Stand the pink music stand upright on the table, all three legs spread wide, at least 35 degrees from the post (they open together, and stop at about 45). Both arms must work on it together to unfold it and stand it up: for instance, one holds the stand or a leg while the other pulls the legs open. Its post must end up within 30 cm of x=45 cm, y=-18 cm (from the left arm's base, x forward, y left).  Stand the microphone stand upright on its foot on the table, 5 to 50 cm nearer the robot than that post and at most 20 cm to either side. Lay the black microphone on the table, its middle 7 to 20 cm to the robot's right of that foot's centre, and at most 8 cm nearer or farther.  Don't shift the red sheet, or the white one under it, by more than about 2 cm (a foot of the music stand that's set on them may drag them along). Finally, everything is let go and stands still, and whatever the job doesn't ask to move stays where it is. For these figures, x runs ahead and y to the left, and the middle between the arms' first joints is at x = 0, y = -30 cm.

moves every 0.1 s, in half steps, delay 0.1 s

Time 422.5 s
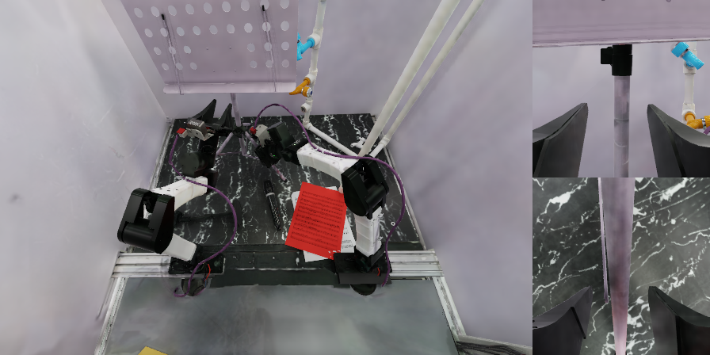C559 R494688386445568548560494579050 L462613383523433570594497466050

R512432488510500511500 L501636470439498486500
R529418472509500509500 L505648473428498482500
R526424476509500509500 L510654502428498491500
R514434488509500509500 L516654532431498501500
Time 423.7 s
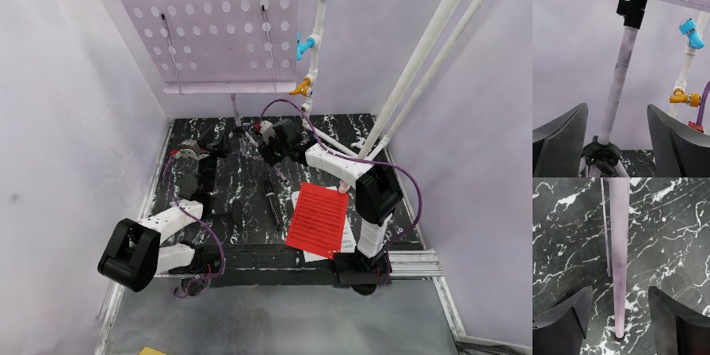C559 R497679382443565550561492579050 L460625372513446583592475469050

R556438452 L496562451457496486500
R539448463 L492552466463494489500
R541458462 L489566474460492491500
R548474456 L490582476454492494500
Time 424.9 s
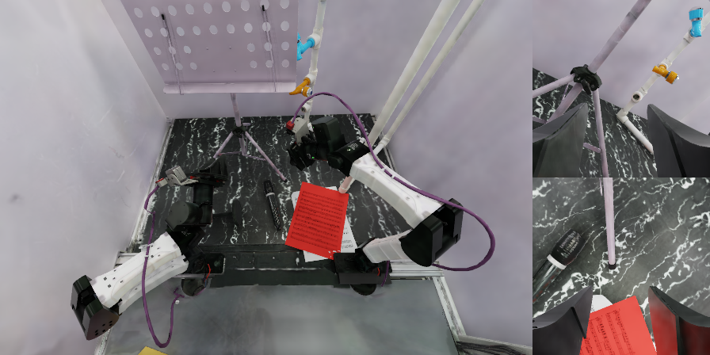C559 R522657365442561554562491578050 L458634347499475597573434484050

R507512483492496497500 L485616483438488484500
R500516491493496499500 L481606480441488480500
R497514495495496498500 L477600476442488478500
R496512497 L479600470444490477500
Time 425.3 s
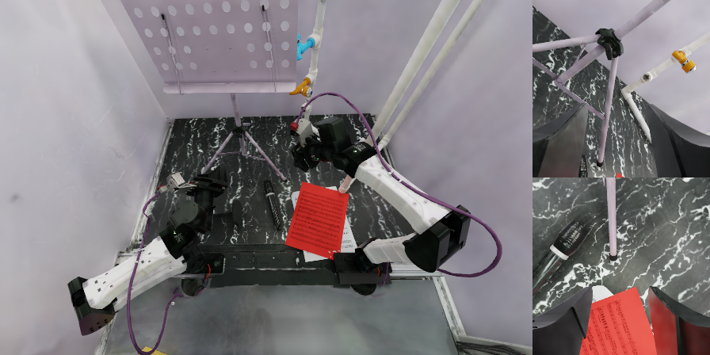C559 R524657363442562552561492578050 L457645345494498600561421502050

R496510497 L477602467444490477500
R495510498 L476604465443492475500
R496508500 L474602461443492475500
R496508502 L473600460443492475500
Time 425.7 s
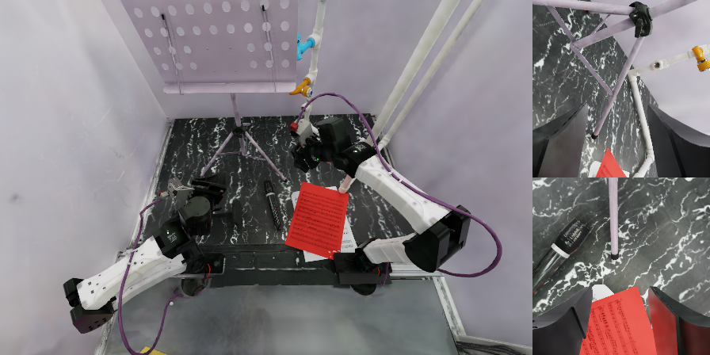C559 R524657363441563551561492579050 L457654342494519598545413519050

R498508501 L474600457442494473500
R498506501 L473598455442494473500
L474596453442494473500
L477590449443496470500
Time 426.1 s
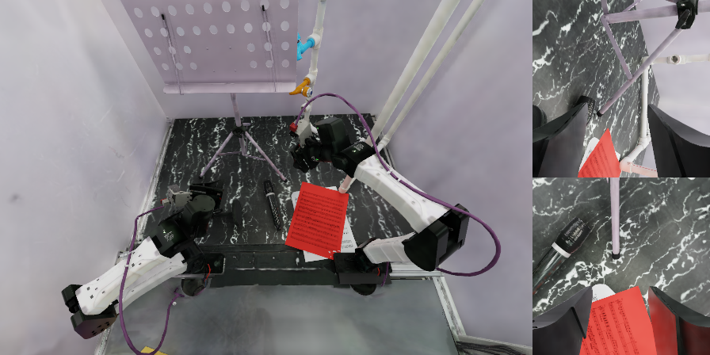C559 R524658363442563551560493579050 L455665339496539592527412539050

L480586445442498469500
L483586444442498469500
L488592439441502467500
L493594436442504469500
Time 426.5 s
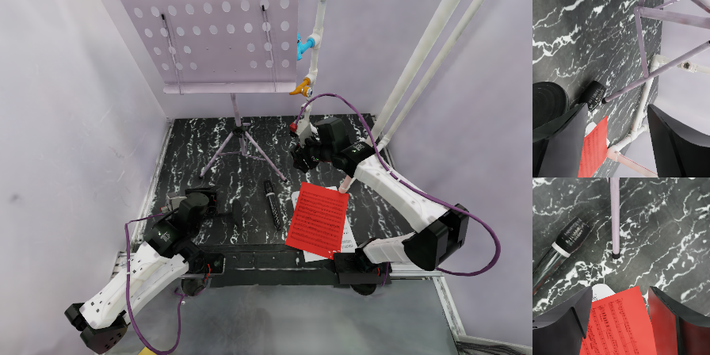C559 R524658363442564550560493579050 L452672336502555583508417555050

L493594436444506472500
L501582439448508477500
L506572441454510480500
L507564443461510484500
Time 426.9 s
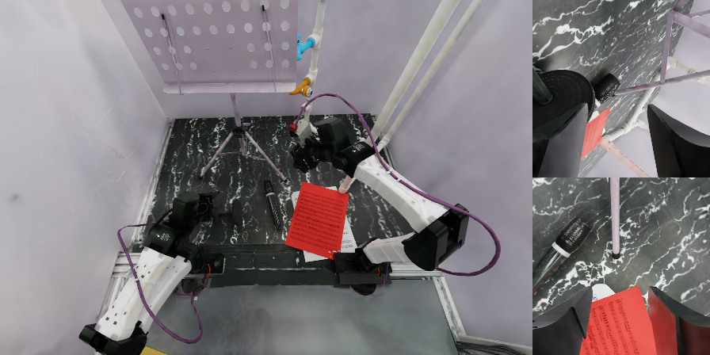C559 R524658363442564550560493579050 L450679334507566575495425566050

L506560445462510487500
L503556447465508488500
L502550450467508492500
L502550450467508492500
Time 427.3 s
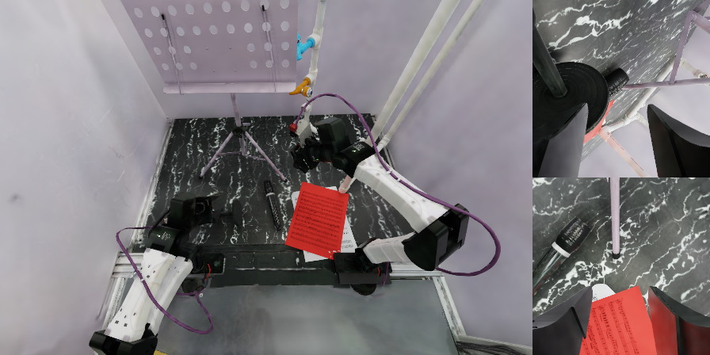C559 R524658363442564550560493579050 L450683332514571569488432572050

L502550450467508492500
L501546453470508495500
L504544453472510498500
L506538454475510499500
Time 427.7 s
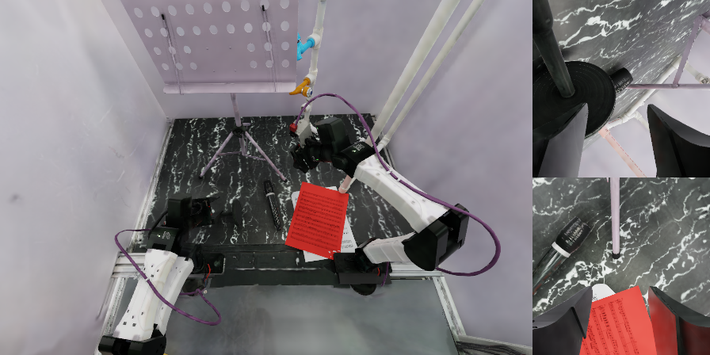C559 R524658363442564550560493579050 L450685331517573566485436575050

L505534457476510501500
L502534459476508501500
L500534460477506503500
L499532462479504502500
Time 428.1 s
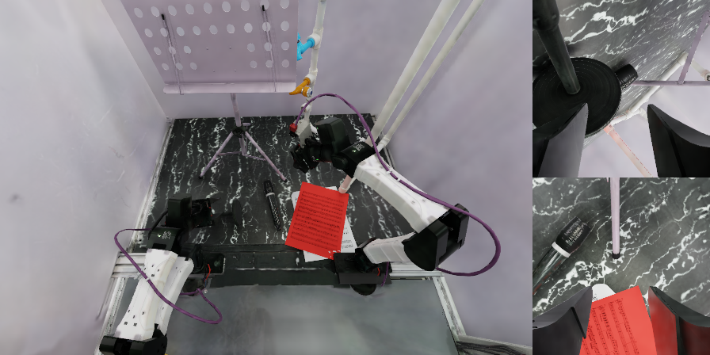C559 R524658363442564550560493579050 L450686329519575564486438577050

L500526469481504503500
L499520476485502501500
L500514482489502501500
L499508489
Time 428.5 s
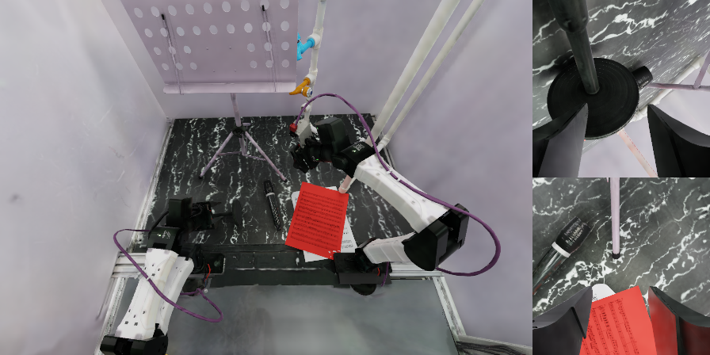C559 R524658363442564550560493579050 L451688326520579559488442581050

L498502496
hold
L499498503
L499496503
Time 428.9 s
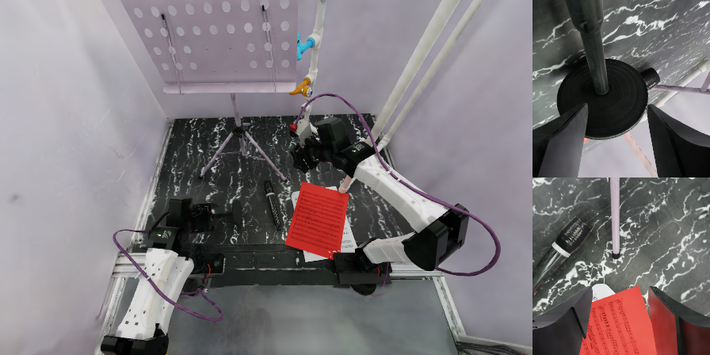C559 R524658363442564550560493579050 L450690325520580556489445583050

L499496503
L499496503
L499496503
L501496502
L501496502
L501496502
L502504504503498501494
L503512505503498501494
L502532513
L503552519503494501500
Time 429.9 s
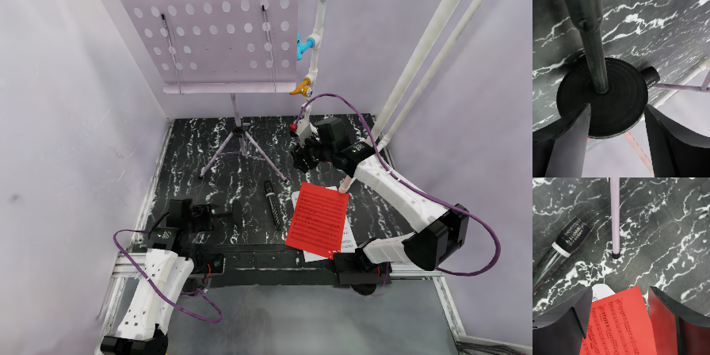C559 R524658363442564550560493579050 L451691325521580556489445582045

L501562524503490501500
L503560528505490502500
L499544530507488501500
L497530530507488501500
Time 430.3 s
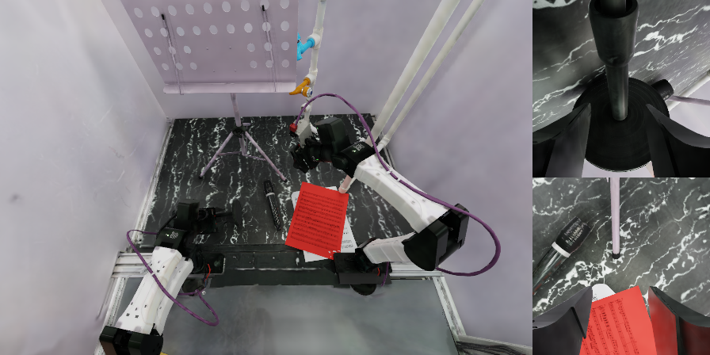C559 R524658363442564550560493579050 L452701326520581555489446584045

L495512527507490501500
L495504522507492501500
L496504515505494502460
L496506509504494503460
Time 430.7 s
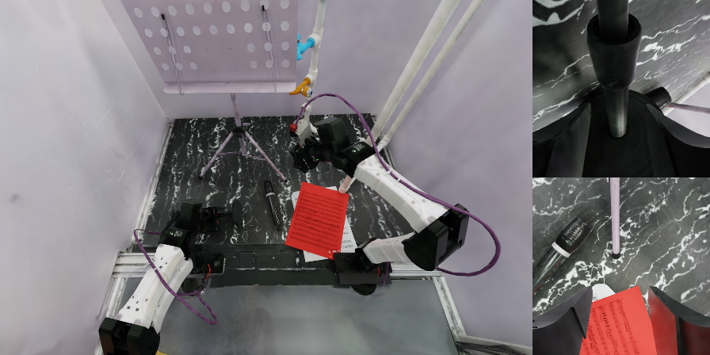C559 R524658363442564550560493579050 L452702328519579558487444582031

L495508507501494502470
L495506507503496501485
L495506507501496502485
L496506504501496502485
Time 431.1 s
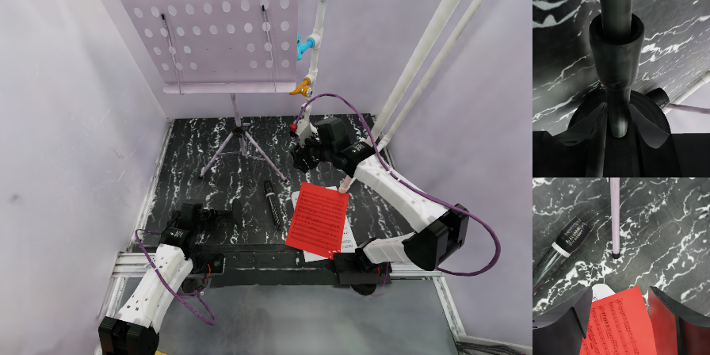C559 R524658363442564550560493579050 L452702329519579559486443581016

L496494502501498506490
L496480500503500510490
L495446498506506521490
L493412499509510531490
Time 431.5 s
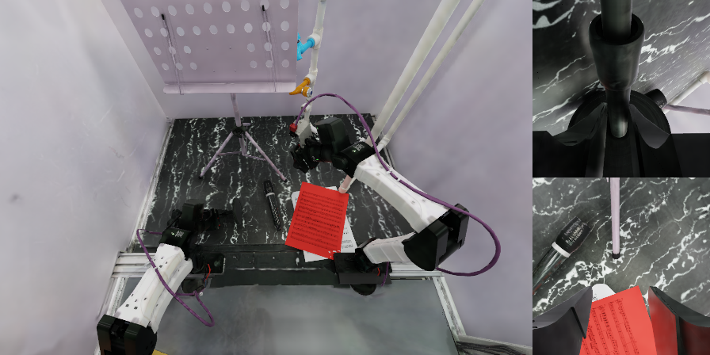C559 R524658363442564550560493579050 L452702329517579559488442581016

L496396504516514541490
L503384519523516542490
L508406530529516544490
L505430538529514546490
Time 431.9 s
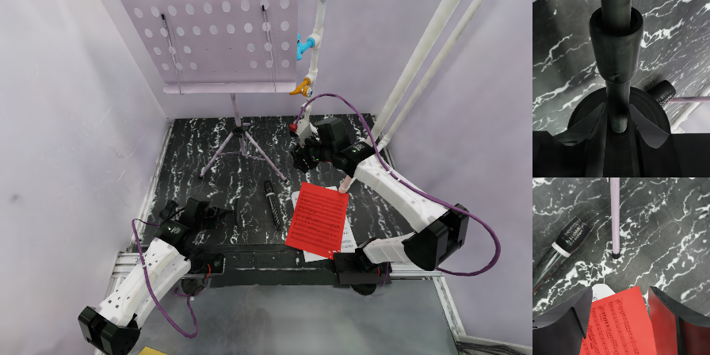C559 R524658363442564550560493579050 L454692328508579560507439579008

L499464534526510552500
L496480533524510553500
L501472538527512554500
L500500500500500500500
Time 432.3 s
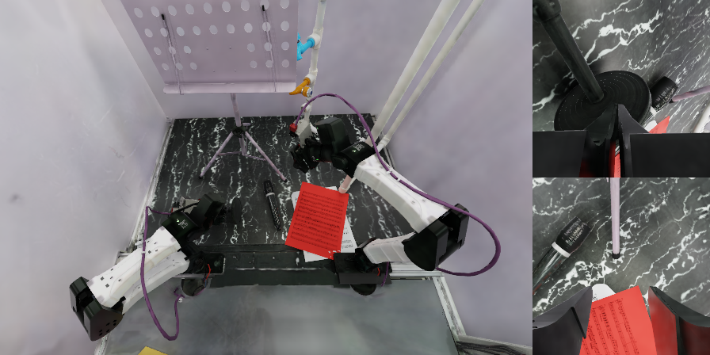C559 R524658363442564550560493579050 L457689331497574567529436572000

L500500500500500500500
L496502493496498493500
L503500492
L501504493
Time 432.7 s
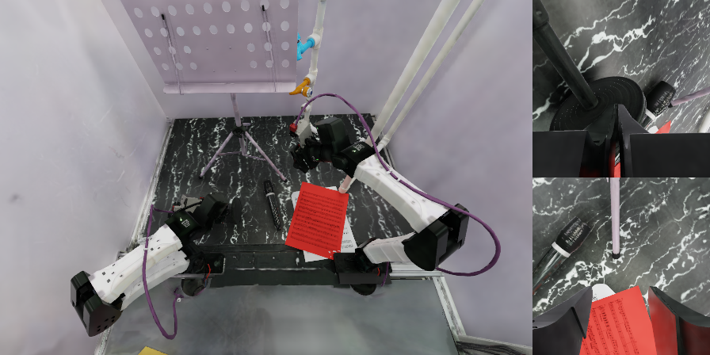C559 R524658363442564550560493579050 L457689333495572569530435570000

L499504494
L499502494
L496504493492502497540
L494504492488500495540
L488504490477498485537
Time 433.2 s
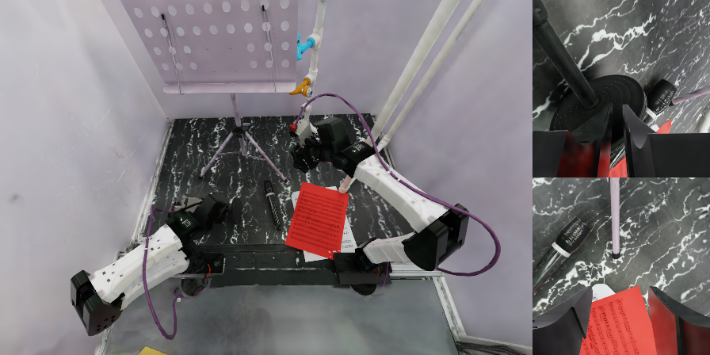C559 R524658363442564550560493579050 L457689332496573569530435570023

L485504487469496478506
L483502484463498471500
L492496479463502465500
L499494476461506461500
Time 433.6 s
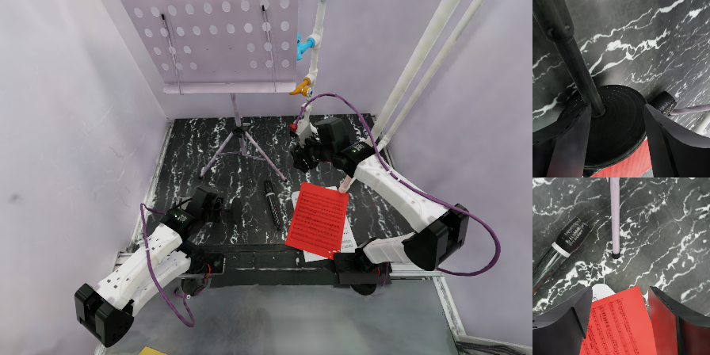C559 R524658363442564550560493579050 L452691333498581559516442580044

L505494473460508460500
L507494474460510460500
L510492475462510459500
L514506479471510463500
